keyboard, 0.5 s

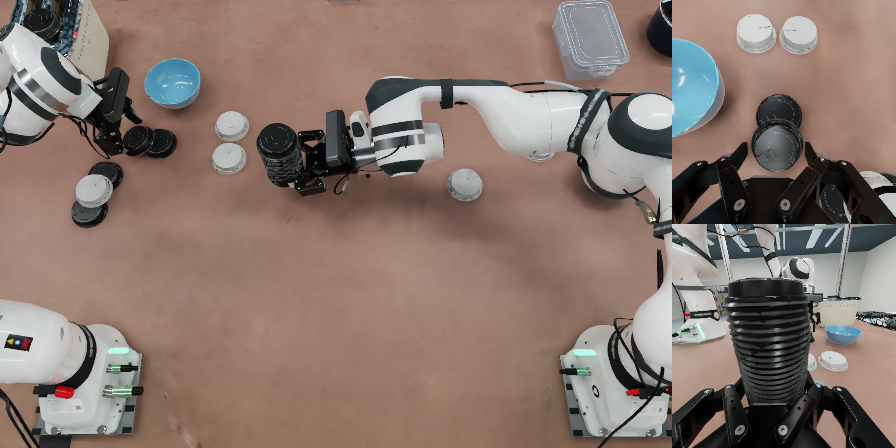R -135 953 507, -97 26 -1, -1 1 100, 84. L -495 1014 617, 35 94 -5, -1 -5 -100, 88. Camera 1034, -1 93 36, 100 1 0

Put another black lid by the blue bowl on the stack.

R> x11 L> r3 s1 x51
